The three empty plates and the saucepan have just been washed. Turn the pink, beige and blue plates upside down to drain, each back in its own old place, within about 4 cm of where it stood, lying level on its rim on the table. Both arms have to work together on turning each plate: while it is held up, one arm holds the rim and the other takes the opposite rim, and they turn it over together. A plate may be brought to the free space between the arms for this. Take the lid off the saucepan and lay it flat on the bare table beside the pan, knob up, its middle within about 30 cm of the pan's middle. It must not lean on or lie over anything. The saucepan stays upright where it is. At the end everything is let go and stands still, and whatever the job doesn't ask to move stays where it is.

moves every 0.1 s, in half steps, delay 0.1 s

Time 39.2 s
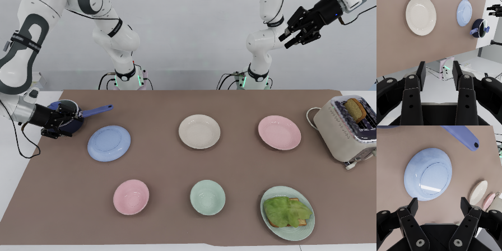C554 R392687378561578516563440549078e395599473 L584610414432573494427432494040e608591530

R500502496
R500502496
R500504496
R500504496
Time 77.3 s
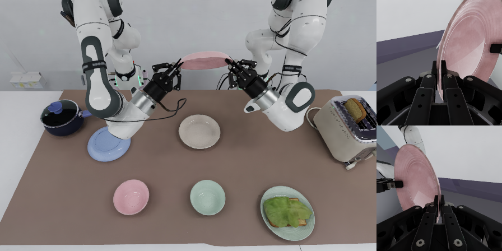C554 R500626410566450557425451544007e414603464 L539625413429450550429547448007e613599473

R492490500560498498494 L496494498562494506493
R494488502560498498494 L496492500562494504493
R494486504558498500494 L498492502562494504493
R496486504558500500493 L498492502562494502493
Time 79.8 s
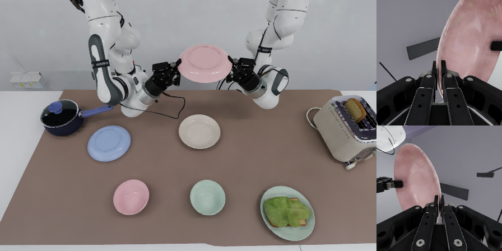C554 R499624408568427505427432494007e415593482 L539623410432426495427568494007e609591494

R498496500 L518524500502502490533
R504504500 L530532504502502480521
R508510500 L556530510500504470508
R508510500 L578520514500504466500
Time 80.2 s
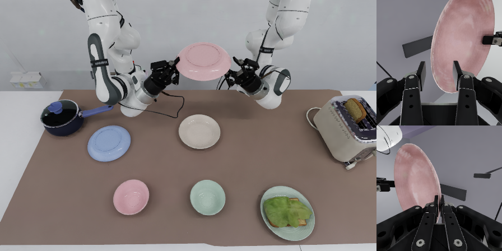C554 R498622408567426505426433495007e415593482 L542629409428432492432573495040e611590496

R508510500 L586508519498504464500
R508510500 L584480524486506472500
R508508500 L576458528472508480500
R506506500 L560452526468508488500
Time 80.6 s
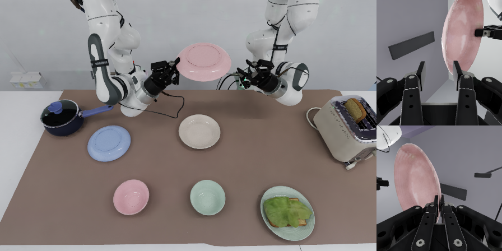C554 R498623408567426504426432495007e415593482 L556629410419442494443582492040e613589501

R508534500498498508494 L554448520464510494500
R508564500498498512494 L552452516462510496500
R508590500496498516494 L554456516458512496500
R500580494496500512494 L544468512466510496500
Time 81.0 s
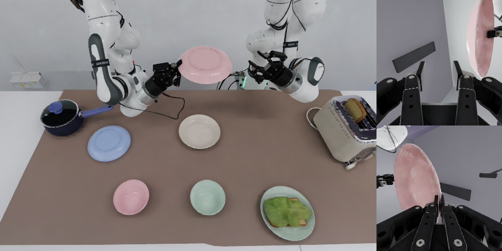C554 R501630409573432505432427494007e414594480 L565620413416445505446581480040e614589504

R512582488498500512494 L544474508466510498500
R526584486498500512494 L544476506464510498500
R542588486496500516494 L548476506460512498500
R538566486494498510494 L542484502468512500500
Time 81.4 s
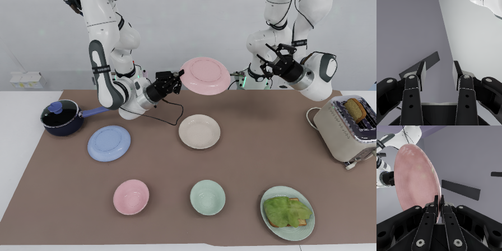C554 R504642409579438504438421494007e414596477 L571615414415448513447579468040e616589502

R554552482492498510494 L542486500468512500500
R568544480492498512494 L540488500466512500500
R584544478492496516494 L544488504460512498500
R570532482494496512494 L538492502468512498500
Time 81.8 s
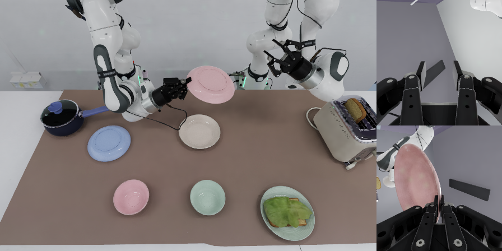C554 R513648408584445504446416494007e416597474 L575611414415452522447574458040e617590499

R576526482494496510494 L538494502466512498500
R582524478494498512494 L536494502466512498500
R592526475494498514494 L536494504462514498500
R576518474496500508494 L532498502468512500500
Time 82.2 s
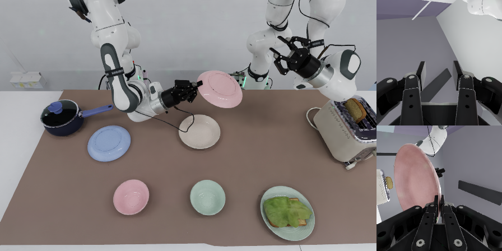C554 R523652407588453506453412495006e418598473 L578609414415457529448569450040e619590497

R580516472496500508494 L530500502468512500500
R584518470498500508494 L530504502466512500500
R596520467498500510494 L532504504462514498500
R580516468500500506494 L528506502468514498500
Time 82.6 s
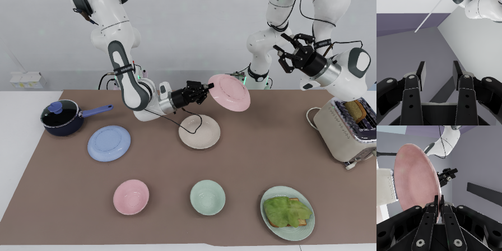C554 R534654407592461508461408497006e421598473 L580607415414462536448562441040e620591494

R584514468500500508494 L526506502468514498500
R588518467502500510494 L524510502466514498500
R598518465502502512494 L524510502464514498500
R582512466502500508494 L522512502470514500500
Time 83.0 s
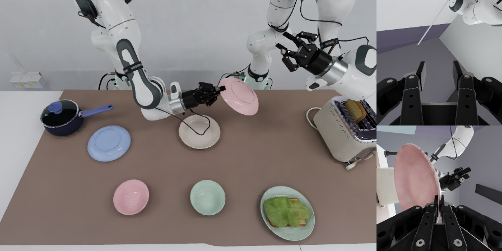C554 R547657405595470508470405498006e425600471 L582606415414471542448553433040e621592491

R586514469502500508494 L520512502468514500500
R588518467502500508494 L518514502466514500500
R598522465502500510494 L516516502464514498500
R584518468500500508494 L514514502470514498500
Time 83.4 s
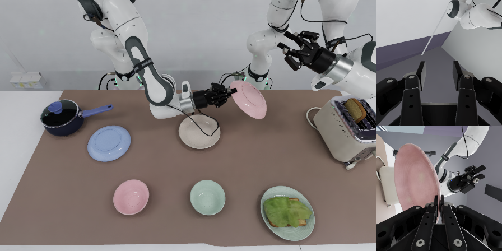C554 R557659404597476508476403499006e428602470 L583606415414477546449545427040e621592490

R588518469500500508494 L512514502470516498500
R592522469500500510494 L510516502468516498500
R600524467500498514494 L510516502464518498500
R586522473500498510494 L510516502470516500500
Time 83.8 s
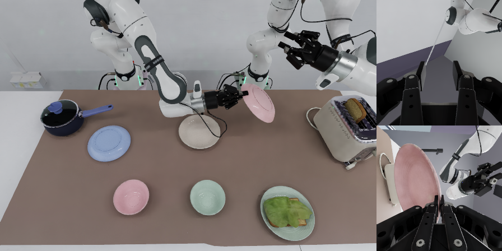C554 R568660402598484506484401499006e433605468 L583606415415486550448536422040e621592489

R590524473500496510494 L512516500470516498500
R592528473500496512494 L512516500468516498500
R602532469498496516494 L514518500464516498500
R586526471498496512494 L512516500470516498500
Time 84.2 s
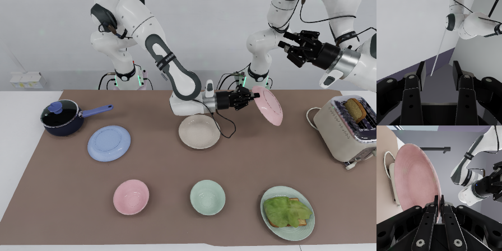C554 R580663401599492507492400499006e438609465 L583606415416494553447525419040e622593488

R592526471498498512494 L512516498470516498500
R594530471498498512494 L512518498468516498500
R602534469498498516494 L512518498466516496500
R588532471498498512494 L512518496472514496500
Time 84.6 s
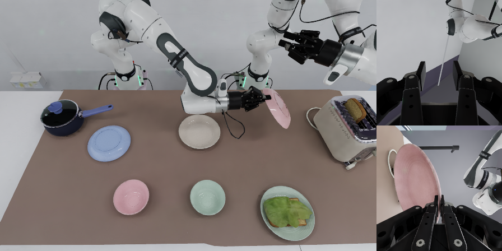C554 R591664400600500507500400499006e445614463 L583606416417503555445514417040e621593488

R588542469498498506494 L510518494470514496500
R588554469 L510520494468514496500
R594566467 L508520494464514496500
R576562468 L508518494472512496500
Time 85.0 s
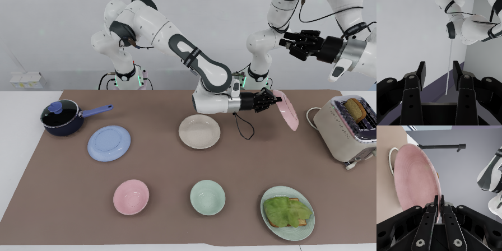C554 R602667399600503507503400499006e452621461 L583607416418512556444503417040e621593488

R562570470 L508516494470512496500
R544574472 L508518496470512496500
R532572476 L508518498470512494500
R526568478 L508516500472512494500
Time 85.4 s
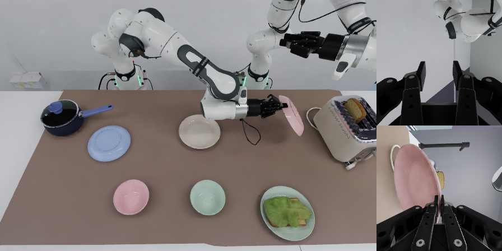C554 R608675397600503507503400498006e458630459 L583607415419520555442493419040e621593488

R524554484 L506514502478510494500
R520548486494498500494 L506514504478510496500
R516544490492498500494 L506514504478510496500
R514542490492498500494 L506514504478510496500
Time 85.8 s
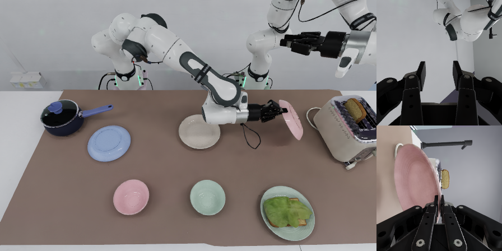C554 R610680396600503507503400496006e459634457 L583607415420526554441485420040e621593488

R512544490492498500494 L506514504480510494500
R512544492492498500494 L506514506480510494500
R512544492492498498494 L506514506480510494500
R512542492492498498494 L506514506482510494500
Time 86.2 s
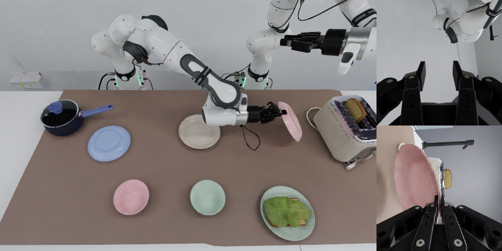C554 R610683396600503507503400497006e460636457 L583607415421531553440479422040e620592489

R512536492492498498494 L506514504486510494500
R512528492494498498494 L506514504490508496500
R512522492494498498494 L508516504494508496500
R512520494494498498494 L508516504496508496500
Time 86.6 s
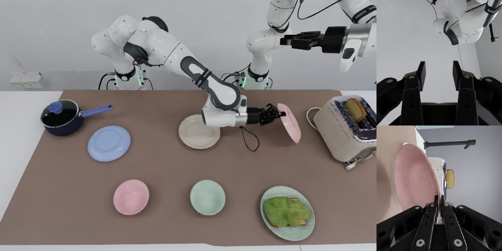C554 R610685396600503507504400497006e460637457 L583607415421533551440477423040e620592490

R512520494494498498494 L508516504496508496500
R512522494494498498494 L506512504496508498500
R510522494494498498494 L506506502498506498500
R508516494494498498494 L506502500
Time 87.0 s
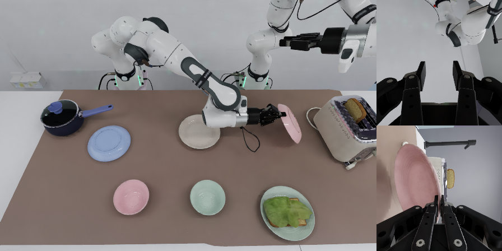C554 R611687395600503507503400498006e461638456 L583609416423536553438476426040e620592490

R506508496 L506500498
L506500498
R500496500 L506500498
R498496502 L504500498
